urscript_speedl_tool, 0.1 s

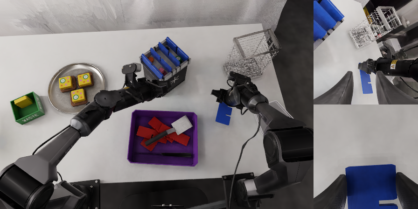R 278 852 363, 5 95 30, 94 6 -33, 55. L 10 636 331, 75 43 50, 62 -71 -32, 27. Camera 906, -2 93 38, 100 2 0

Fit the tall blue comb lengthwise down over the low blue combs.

speedl(in_tool([-0.011, -0.204, -0.136, 0.58, 0.07, 0.38]), a=5) # right
rq_move(219) # right
speedl(in_tool([0.000, 0.000, 0.000, 0.00, 0.00, 0.00]), a=5) # left
rq_move(189) # left
